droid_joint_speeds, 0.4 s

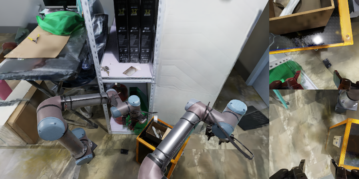R joints -99 -81 -86 -103 90 -18, 390 -509 602, 0 0 -100, -17 99 0, 56. L joints -119 -81 -115 -71 89 -110, 304 -12 412, 4 -3 -100, -99 14 -4, 72. Camera -258 -392 1472, 59 41 -70, 58 -82 0

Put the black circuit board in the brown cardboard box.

[0.00, 0.00, 0.00, 0.00, 0.00, 0.00, 0.36, 0.20, -0.14, -0.63, 0.76, -0.05, -0.27, 0.18]
